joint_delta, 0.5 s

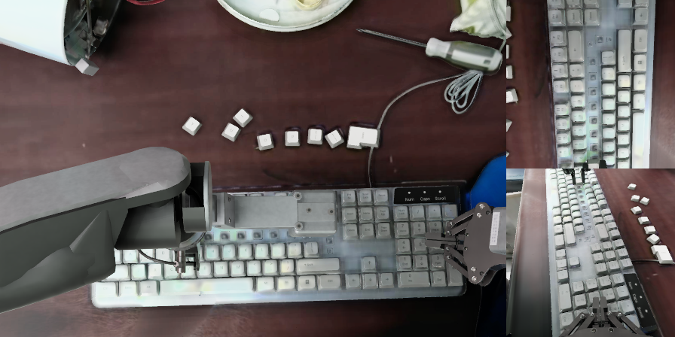R joints -22 48 -9 -107 9 3 55, 274 -131 34, 16 78 -60, 98 -19 1, 0. L joints -64 51 96 -120 -13 68 -46, 288 148 41, 3 0 -100, -100 -1 -3, 14. Camera 165 80 985, 21 -1 -98, -3 -100 0

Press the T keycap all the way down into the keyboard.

R498501499500498504499500 L501499503501503497500515
